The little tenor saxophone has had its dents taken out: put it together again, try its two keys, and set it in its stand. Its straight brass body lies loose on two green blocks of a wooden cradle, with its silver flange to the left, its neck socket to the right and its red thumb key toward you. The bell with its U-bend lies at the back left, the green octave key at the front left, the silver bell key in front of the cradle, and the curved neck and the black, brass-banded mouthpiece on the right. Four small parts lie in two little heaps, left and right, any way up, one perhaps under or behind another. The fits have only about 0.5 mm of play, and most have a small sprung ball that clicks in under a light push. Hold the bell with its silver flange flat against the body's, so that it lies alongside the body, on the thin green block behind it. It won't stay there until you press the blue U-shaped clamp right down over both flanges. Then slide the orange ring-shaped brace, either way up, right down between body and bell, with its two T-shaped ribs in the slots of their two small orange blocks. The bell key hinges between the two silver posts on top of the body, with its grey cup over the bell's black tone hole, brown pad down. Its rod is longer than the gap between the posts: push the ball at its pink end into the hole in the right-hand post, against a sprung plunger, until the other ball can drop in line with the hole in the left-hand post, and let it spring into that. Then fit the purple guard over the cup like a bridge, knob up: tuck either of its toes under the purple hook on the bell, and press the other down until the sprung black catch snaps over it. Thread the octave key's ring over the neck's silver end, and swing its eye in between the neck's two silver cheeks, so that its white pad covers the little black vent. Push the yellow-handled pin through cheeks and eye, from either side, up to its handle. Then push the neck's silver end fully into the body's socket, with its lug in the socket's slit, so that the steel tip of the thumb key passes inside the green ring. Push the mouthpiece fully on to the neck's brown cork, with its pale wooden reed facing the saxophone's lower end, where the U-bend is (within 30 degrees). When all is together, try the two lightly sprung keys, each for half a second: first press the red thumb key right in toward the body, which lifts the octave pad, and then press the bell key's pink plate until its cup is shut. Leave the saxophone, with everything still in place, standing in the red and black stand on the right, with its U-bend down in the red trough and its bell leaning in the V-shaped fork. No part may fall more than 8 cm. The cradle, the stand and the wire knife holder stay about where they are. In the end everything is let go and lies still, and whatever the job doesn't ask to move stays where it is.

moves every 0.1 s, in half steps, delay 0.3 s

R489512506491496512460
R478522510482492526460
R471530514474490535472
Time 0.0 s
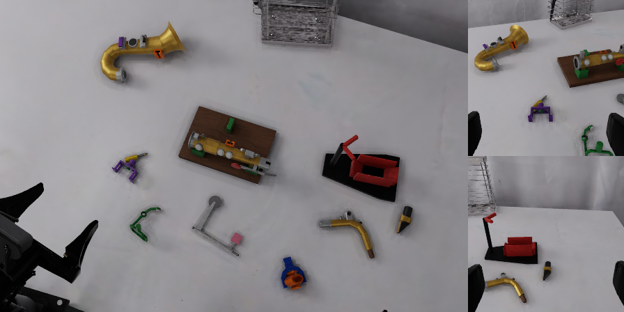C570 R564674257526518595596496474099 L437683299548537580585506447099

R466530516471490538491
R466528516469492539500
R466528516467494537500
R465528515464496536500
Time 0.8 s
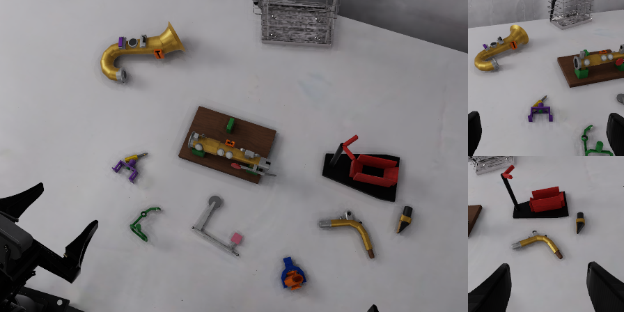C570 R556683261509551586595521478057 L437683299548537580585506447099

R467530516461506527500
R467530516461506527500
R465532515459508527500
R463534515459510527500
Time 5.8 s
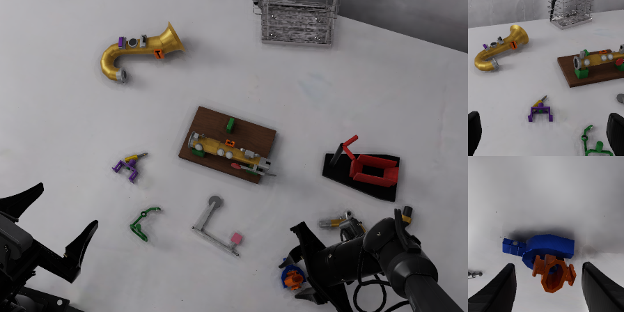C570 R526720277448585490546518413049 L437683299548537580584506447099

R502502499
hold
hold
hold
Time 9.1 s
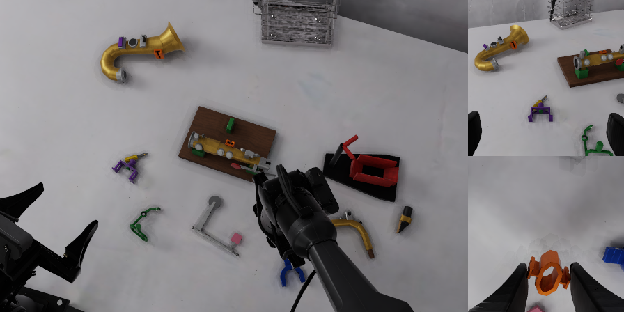C570 R519717299502600502538501407031 L437683299548537580584506447099

R497488503
R497488503
R495486504
R495486504
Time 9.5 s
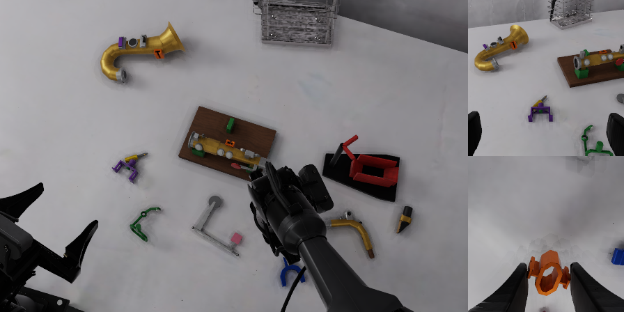C570 R518717300506600503537500407031 L437683299548537580584506447099

R497488503
R499492503
R499492503
R499494503
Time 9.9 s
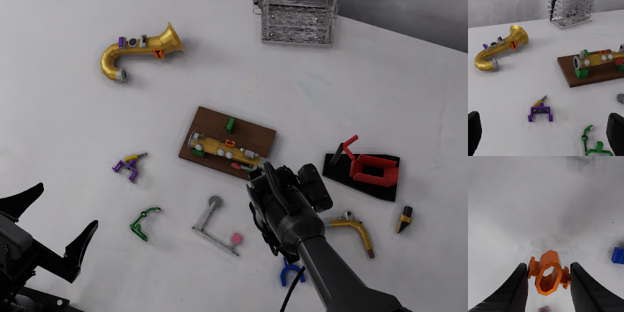C570 R518717300506600503537500407031 L437683299548537580584506447099

R499494503
R499496503
hold
hold
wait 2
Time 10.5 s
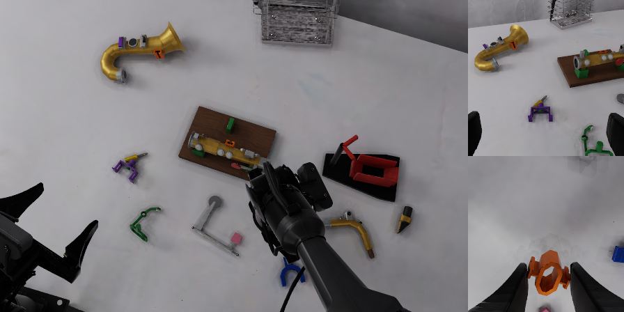C570 R518716301506600503537501407031 L437683299548537580584506447099

R500508500
R500516500501498502490
R501522502501496502490
R501526502501494504490
R500530500499494503490
R499534498
R501536497
R501532496
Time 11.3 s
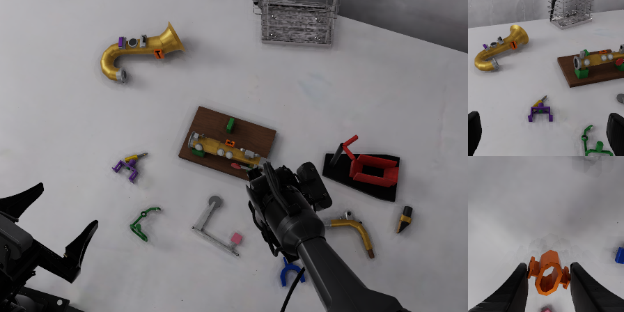C570 R518717301505600505539502408031 L437683299548537580584506447099

R501526496
R502520495
R502518495
R501518496
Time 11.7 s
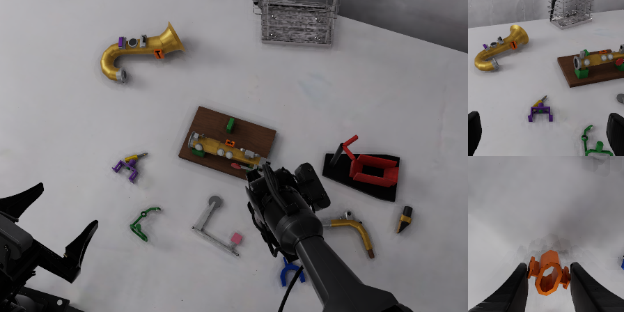C570 R518719301505600504540502408031 L437683299548537580584506447099

R501518496
R501516497
R501510497
R502504499
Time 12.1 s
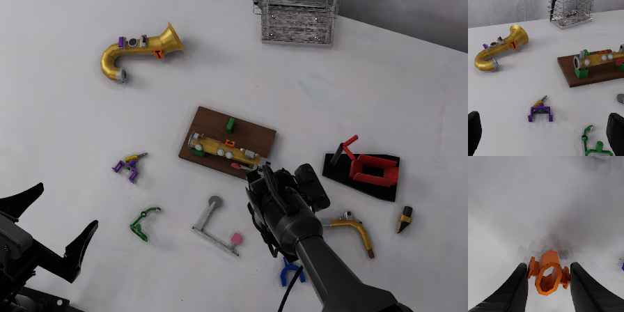C570 R518720301505600504541502409031 L437683299548537580584506447099

hold
hold
hold
hold
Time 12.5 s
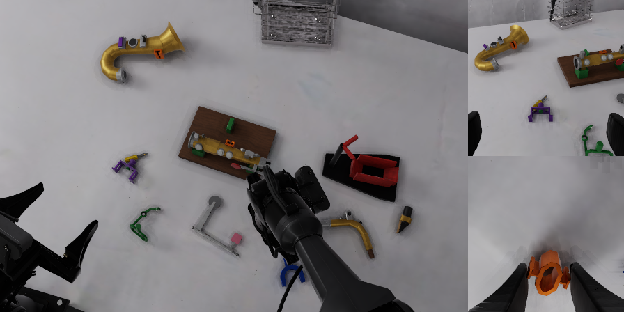C570 R518722301505600503540501409031 L437683299548537580584506447099

R500500500500500500514 L500504511487498507460
R500500500500500500512 L500508523474496516461
R500500500500500500510 L499508532464494519475
L499504539464492519494
R498474494500494500500 L496506544462492520500
R498448488498490501500 L494512549462492520500
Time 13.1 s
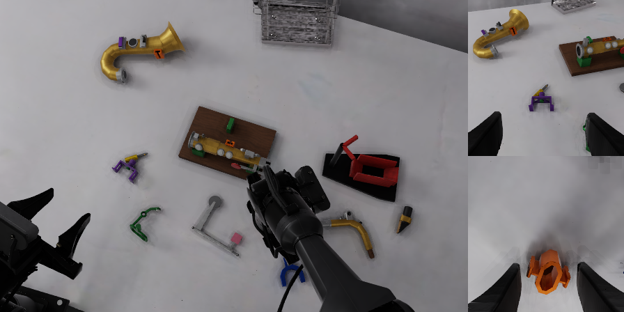C570 R518722301505600503540501409041 L437686301544548576585506447063

R503452480500476500500 L497518558457496517500
R508462476500464500500 L500524566457498515500
R512480473499460498500 L501526576462500511500
R512490474497460499500 L501528580466502506500
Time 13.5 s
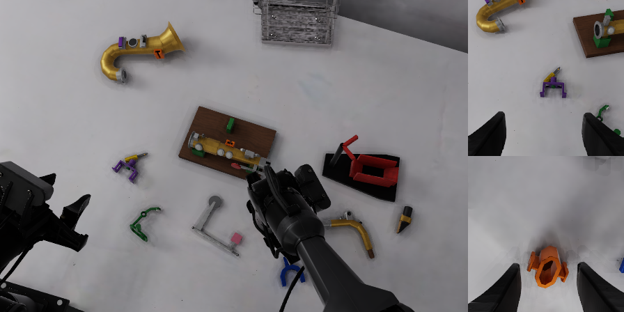C570 R518719300504600504544502410041 L436687308533568565587506450059

R510492480500466500500 L501526576470504504500
R507490483501468502500 L501526576475506500500
R505490485503468501500 L501526576478508497500
R505490485503468501500 L501526580481510494500
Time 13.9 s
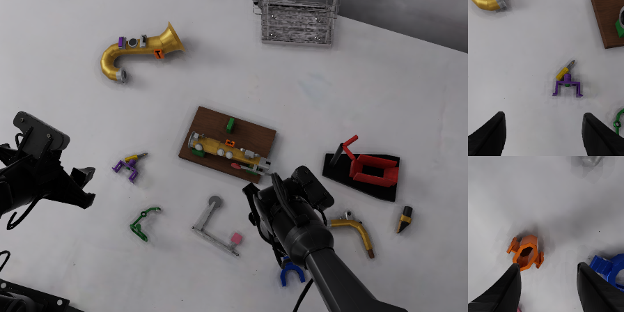C570 R520716296504600502561499421041 L435691321527583549586501450059

R503490490503478501500 L503518552487506494500
R503490490503478501500 L504518554491508493500
R502490489503476501500 L504520560493510492500
R505490485503470501500 L504524577494514489500
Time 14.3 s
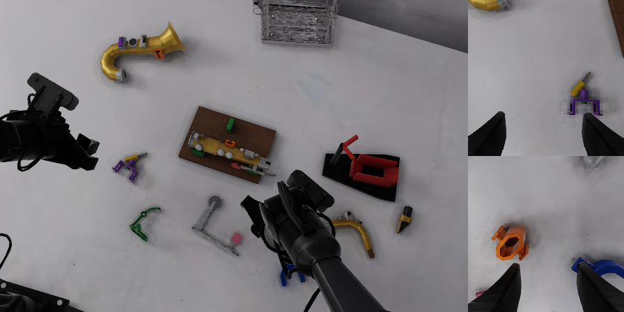C570 R521716292503600502574499433041 L435696334528588537584495447059

R503492490503478501500 L504516554497510491500
R504492492503478501500 L504518554499510490500
R503490490503476501500 L505520562500512489500
R505490485503470501500 L504524577502516487500
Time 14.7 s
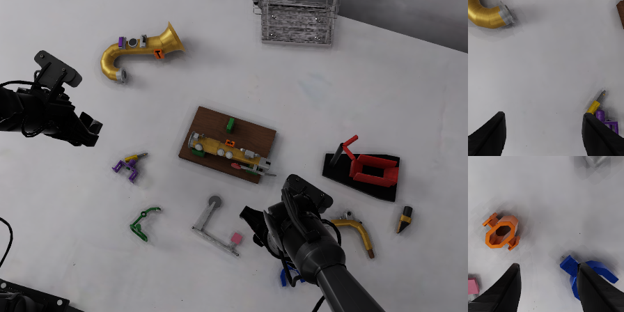C570 R522716290503600502583498444041 L434699344533588533581491442059

R503490490503478501500 L504516554500512489500
R503492490503476501500 L504514554504512488500
R504492488503474501500 L507516561506514487500
R505492485503470501500 L506520572508516487500
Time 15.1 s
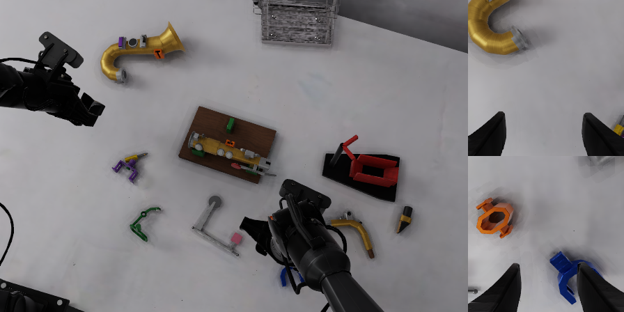C570 R523716287503600501589498455041 L434703355539587532577489437059

R507492483503466501500 L504520577512518485500
R507492483503462501500 L505520579516520486500
R505492485503468501500 L506516564514516486500
R505490485503468501500 L505514557514514486500
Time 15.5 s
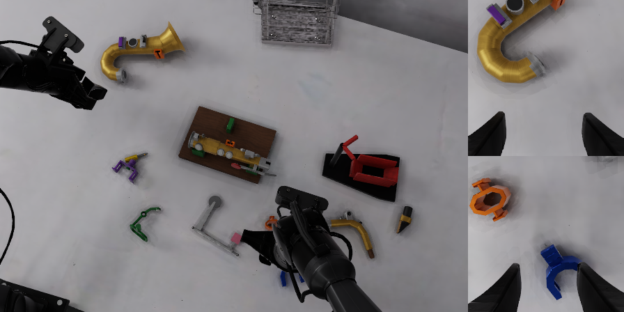C570 R524716285502600501595498469041 L434707366545583532572488431059

R505490485503468503500 L508510552512512487500
R504492486503470501500 L507508549513512489500
R504492486503470501500 L508506540511510490500
R504492488503472501500 L507504531510510492500
